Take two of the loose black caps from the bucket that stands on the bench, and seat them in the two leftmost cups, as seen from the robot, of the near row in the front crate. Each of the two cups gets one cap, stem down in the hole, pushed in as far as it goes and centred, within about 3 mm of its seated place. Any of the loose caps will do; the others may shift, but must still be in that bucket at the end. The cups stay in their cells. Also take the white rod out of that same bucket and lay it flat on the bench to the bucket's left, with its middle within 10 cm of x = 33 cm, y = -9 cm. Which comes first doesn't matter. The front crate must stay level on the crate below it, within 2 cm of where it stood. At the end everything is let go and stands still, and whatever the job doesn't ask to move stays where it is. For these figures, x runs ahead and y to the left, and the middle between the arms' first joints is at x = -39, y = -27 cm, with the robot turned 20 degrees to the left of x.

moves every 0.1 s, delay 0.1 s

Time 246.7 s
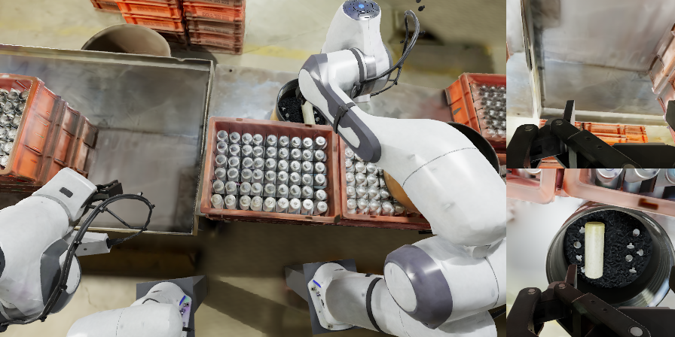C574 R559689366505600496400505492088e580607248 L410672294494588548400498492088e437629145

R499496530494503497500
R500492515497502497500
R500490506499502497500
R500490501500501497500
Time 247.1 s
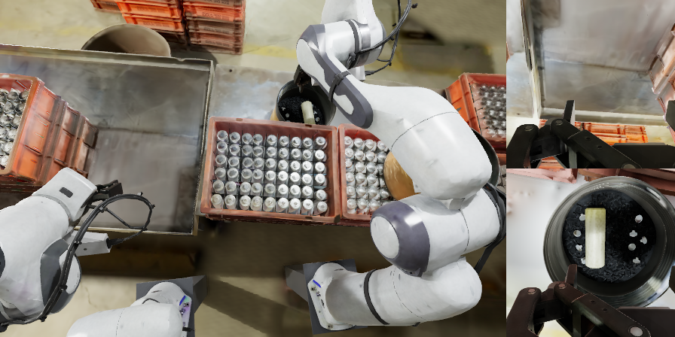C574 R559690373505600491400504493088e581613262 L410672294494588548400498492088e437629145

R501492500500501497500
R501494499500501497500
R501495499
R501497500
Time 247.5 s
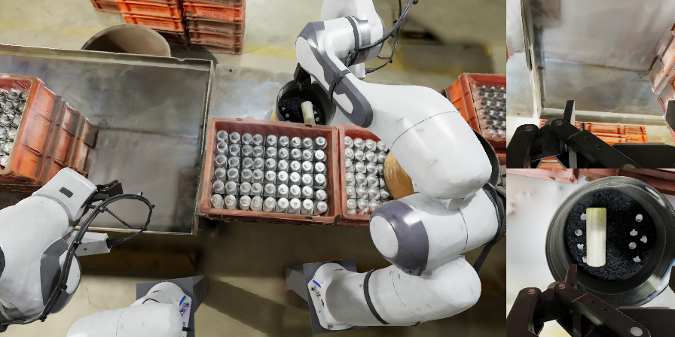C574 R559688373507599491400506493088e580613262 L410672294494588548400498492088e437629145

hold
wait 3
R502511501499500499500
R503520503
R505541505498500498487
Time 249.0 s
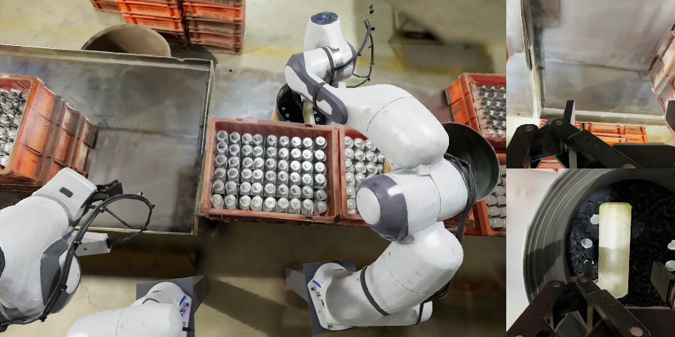C574 R564724376515597481401513491058e580624276 L410672294494588548400498492088e437629145

R502504505
R501500505
R500499505
R501500504
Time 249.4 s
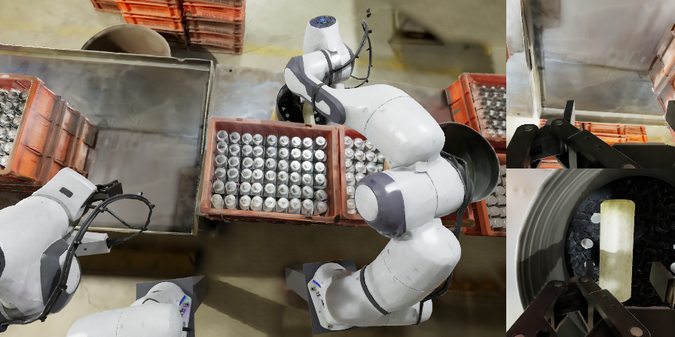C574 R564725376515597482401513492058e580625277 L410672294494588548400498492088e437629145

R501500503
R501501502
hold
hold
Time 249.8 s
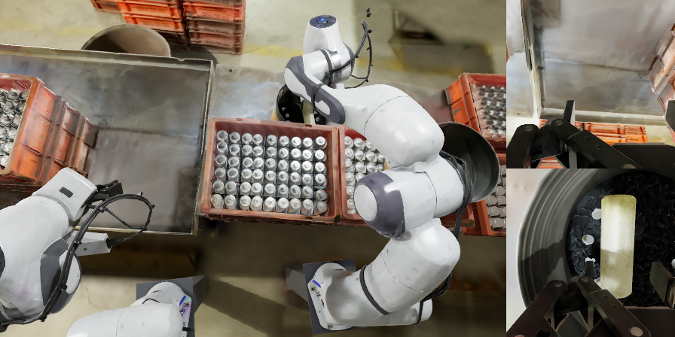C574 R565725378515597483401514492058e580625277 L410672294494588548400498492088e437629145

hold
R500501498
R500500498
R500500498
R500499498
R500499498
R500499498
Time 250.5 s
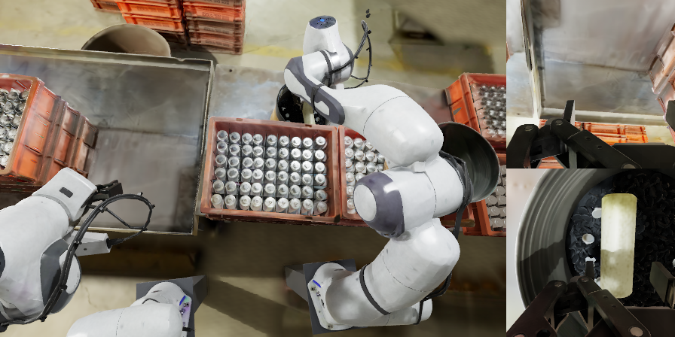C574 R565725378515597483401514492058e580625277 L410672294494588548400498492088e437629145

R500498499
R500498499
R500498499
R500498499
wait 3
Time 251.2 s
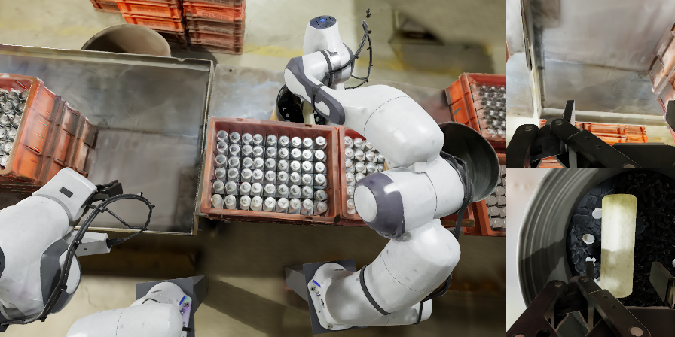C574 R565725378515597484401514492058e580624276 L410672294494588548400498492088e437629145

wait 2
R501510498
R502520496500499500500
R503528495
R503532494
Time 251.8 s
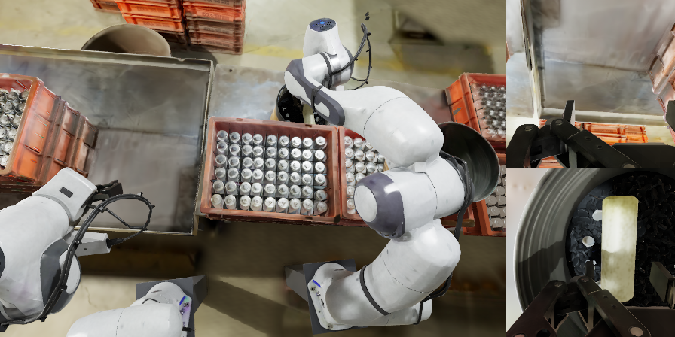C574 R565727377515597483401514492058e580624276 L410672294494588548400498492088e437629145

R504529496
R503525498
R502517501
R501511504
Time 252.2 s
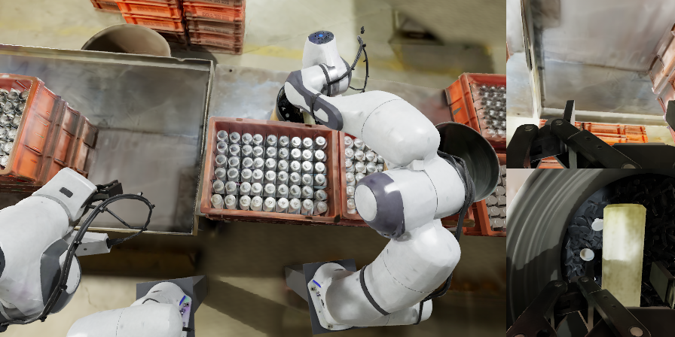C574 R566735374515597483401514491058e580624276 L410672294494588548400498492088e437629145

R500507505
R500505506
R500505506
R500505506
R500505506500499500460
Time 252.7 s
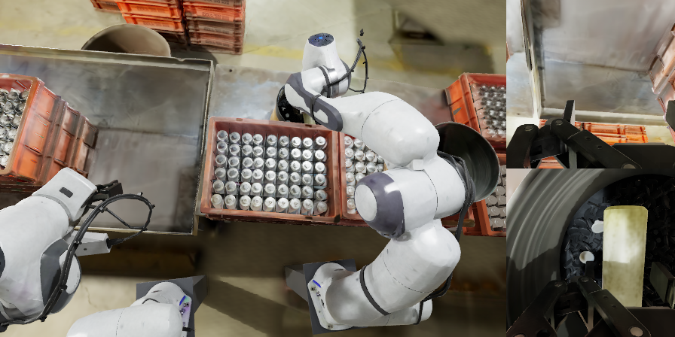C574 R566736374515597483401514491058e580624276 L410672294494588548400498492088e437629145

R500505506500499500460
R500504505500499499460
R501502505500499499460
R501502504500499499460
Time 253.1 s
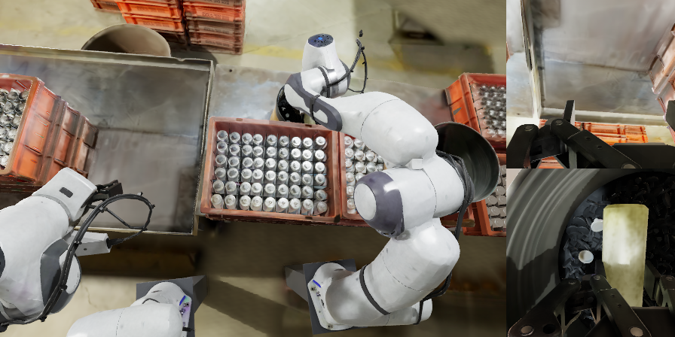C574 R566737374515597484401514491040e580625277 L410672294494588548400498492088e437629145

R500502504500500500460
R500502503
R499502502
R500502502
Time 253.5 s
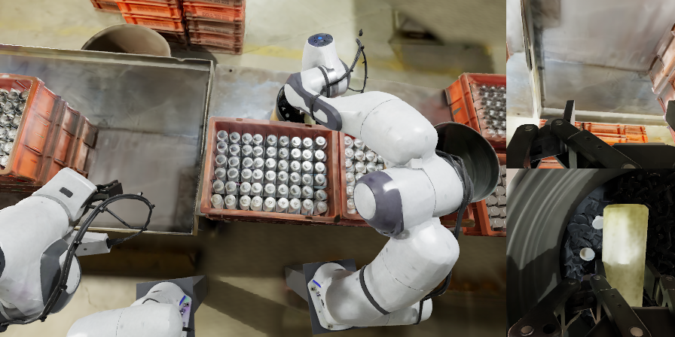C574 R566737375515598484401514491040e580625277 L410672294494588548400498492088e437629145

hold
hold
hold
hold
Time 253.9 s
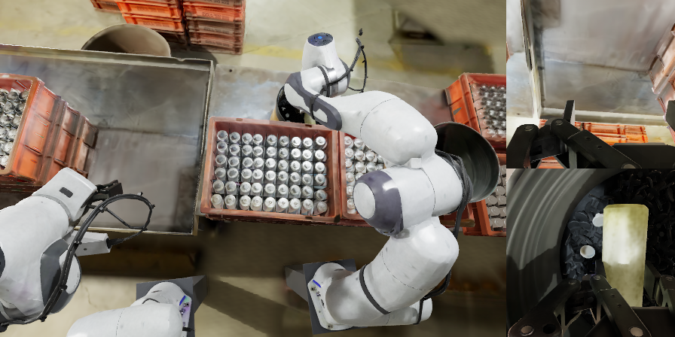C574 R566737375515598484401514491040e580625278 L410672294494588548400498492088e437629145

hold
R499489499
R498476499
R497450499
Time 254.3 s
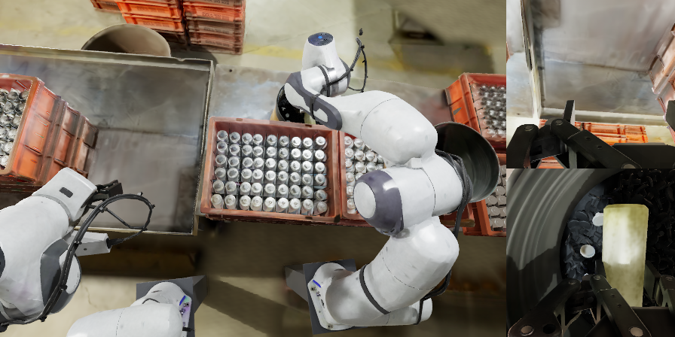C574 R566737376515598484401514491040e580625277 L410672294494588548400498492088e437629145

R496425498
R492406497
R487395494
R464410495
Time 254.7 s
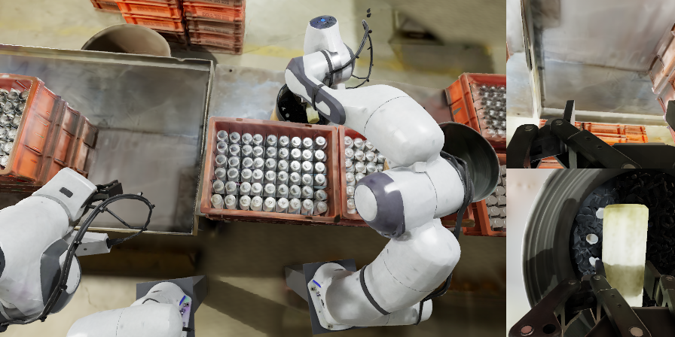C574 R565718378517597484402515492040e579624276 L410672294494588548400498492088e437629145

R442429497
R420458500
R408479503
R405501508
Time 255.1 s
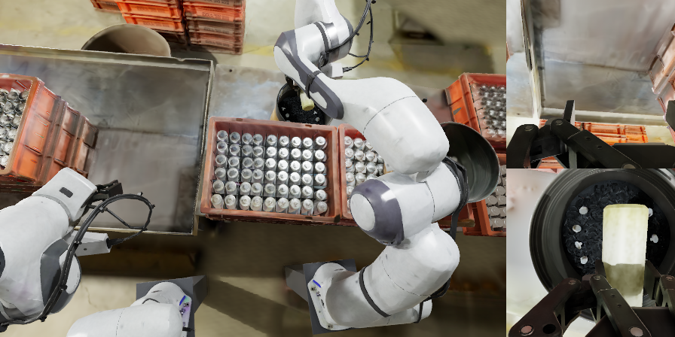C574 R552702379517597485402516490040e575624275 L410672294494588548400498492088e437629145

R408513511
R420531513
R430543513
R448556510
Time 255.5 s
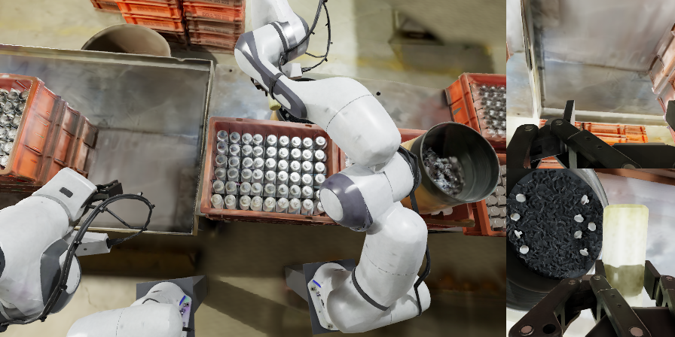C574 R525709382516597484401514490040e564637284 L410672294494588548400498492088e437629145

R461564508
R472566508
R477565507
R482556506
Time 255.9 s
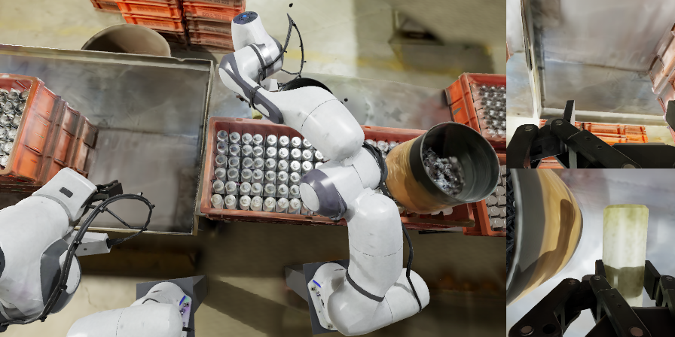C574 R514734384514597481401513491040e558652290 L410672294494588548400498492088e437629145

R485549505503499499490
R488533504503499498490
R491521503503499498490
R493508503503500499490
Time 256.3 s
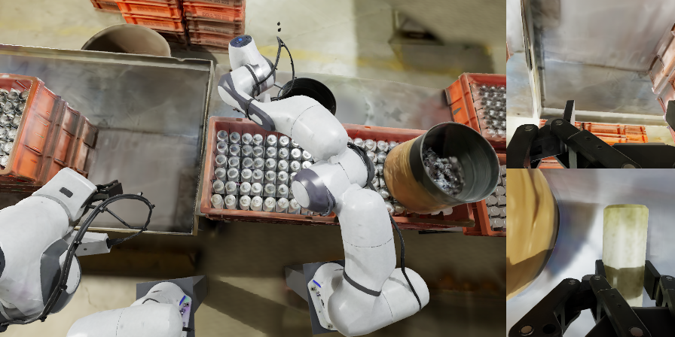C574 R511756384515597481401513490040e556661293 L410672294494588548400498492088e437629145

R500500500500500500490
hold
hold
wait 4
R499500499500500500530
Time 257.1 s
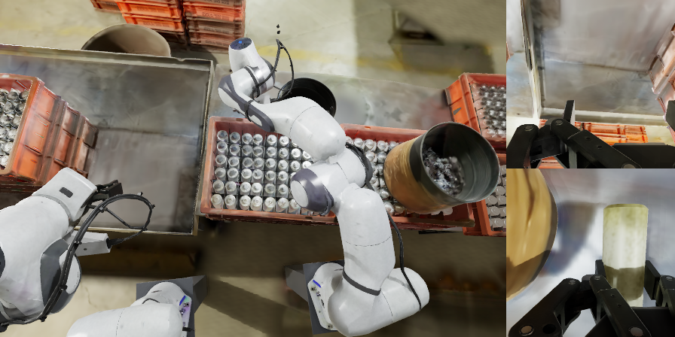C574 R512756384515597481401513491040e556663293 L410672294494588548400498492088e437629145

R499499499500500500530
R499499499500500500530
R499498500500500500522
R499495501501500500508
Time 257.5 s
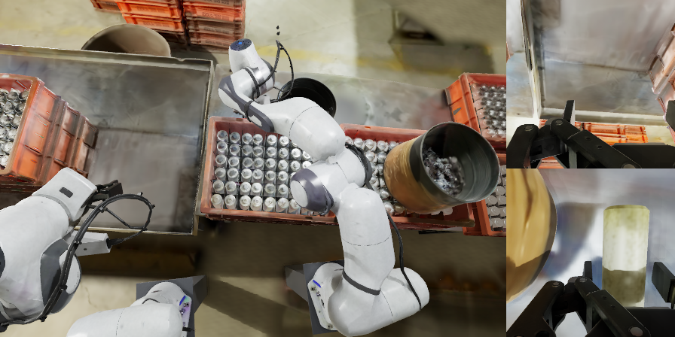C574 R512757384515597480401513491070e556663294 L410672294494588548400498492088e437629145

R498493502
R499493502
R499493500
R499495499
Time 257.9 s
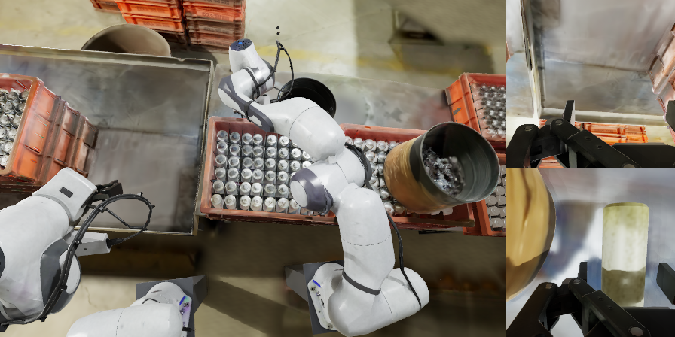C574 R511757385514597481401513491070e556663294 L410672294494588548400498492088e437629145

R500496498
R500497498
R500499497
R501500497
